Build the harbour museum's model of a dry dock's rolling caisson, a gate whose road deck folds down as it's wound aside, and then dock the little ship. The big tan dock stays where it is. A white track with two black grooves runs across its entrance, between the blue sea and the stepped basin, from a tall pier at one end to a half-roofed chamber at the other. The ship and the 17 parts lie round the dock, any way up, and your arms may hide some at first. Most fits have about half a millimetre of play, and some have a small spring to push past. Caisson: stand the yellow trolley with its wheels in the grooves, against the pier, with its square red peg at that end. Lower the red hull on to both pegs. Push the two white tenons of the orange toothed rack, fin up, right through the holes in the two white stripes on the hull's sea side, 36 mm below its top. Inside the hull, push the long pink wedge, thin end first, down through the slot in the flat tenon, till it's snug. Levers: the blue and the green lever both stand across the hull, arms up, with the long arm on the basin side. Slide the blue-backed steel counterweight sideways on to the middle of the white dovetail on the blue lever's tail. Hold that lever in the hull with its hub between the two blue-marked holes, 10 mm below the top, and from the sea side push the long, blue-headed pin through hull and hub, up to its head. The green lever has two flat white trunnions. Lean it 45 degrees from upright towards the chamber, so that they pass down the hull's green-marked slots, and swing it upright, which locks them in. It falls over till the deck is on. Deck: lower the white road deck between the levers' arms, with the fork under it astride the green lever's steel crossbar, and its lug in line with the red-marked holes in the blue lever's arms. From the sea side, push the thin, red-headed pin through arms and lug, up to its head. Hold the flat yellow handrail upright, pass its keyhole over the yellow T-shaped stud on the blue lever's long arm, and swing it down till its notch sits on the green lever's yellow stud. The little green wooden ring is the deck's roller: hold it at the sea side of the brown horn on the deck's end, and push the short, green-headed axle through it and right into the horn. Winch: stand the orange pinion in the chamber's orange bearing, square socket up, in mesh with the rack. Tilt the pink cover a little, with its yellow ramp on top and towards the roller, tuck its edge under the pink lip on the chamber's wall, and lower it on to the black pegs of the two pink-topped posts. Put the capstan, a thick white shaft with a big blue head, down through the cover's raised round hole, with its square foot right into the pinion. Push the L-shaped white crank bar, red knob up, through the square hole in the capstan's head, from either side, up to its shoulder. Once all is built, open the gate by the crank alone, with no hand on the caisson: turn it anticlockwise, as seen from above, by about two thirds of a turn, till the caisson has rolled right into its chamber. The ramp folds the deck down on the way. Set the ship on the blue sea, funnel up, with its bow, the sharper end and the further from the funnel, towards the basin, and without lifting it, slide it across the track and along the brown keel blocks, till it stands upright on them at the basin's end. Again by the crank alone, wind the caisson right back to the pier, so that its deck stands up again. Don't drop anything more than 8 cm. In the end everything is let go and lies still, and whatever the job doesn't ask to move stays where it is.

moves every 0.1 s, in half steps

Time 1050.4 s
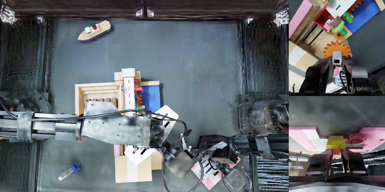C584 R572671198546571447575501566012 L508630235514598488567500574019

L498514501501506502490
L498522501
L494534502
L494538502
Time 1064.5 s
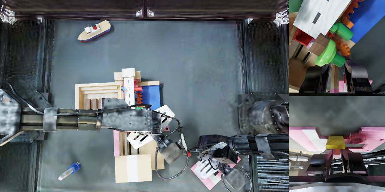C584 R572671198546571447575501566012 L508653238512598485577500564020

L496498499501490502490
L496498499501490502490
L497498497500488500490
L498498494500488500490
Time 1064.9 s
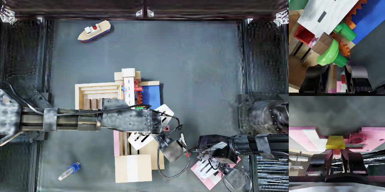C584 R572671198546571447575501566012 L508653238512598486573501569020

L496498495500488500490
L496498495500492500490
L497496497
L496496495
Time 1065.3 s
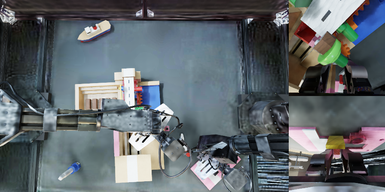C584 R572671198546571447575501566012 L508653238513598486569501572020

L496496495
L496496495
L497496497
L497496497
L497496497
L497496499
L497498497
L497496497
L497496497
L495498497
L497496497
L497498499
L497496499
L498496501
L500500500501500497490
